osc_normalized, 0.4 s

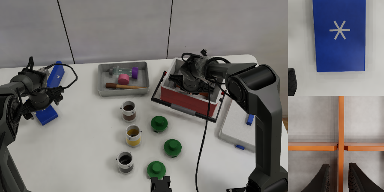R 426 -211 49, 30 -16 -94, -48 -88 0, 18. L 382 326 72, 21 15 -97, 55 -84 -1, 86. Camera -211 34 919, 58 -6 -81, -10 -99 0

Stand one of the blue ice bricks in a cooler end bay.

[-0.022, 0.007, 0.095, 0.000, 0.000, 0.000, 0.63, -0.029, -0.005, -0.014, 0.083, -0.132, 0.013, -0.74]
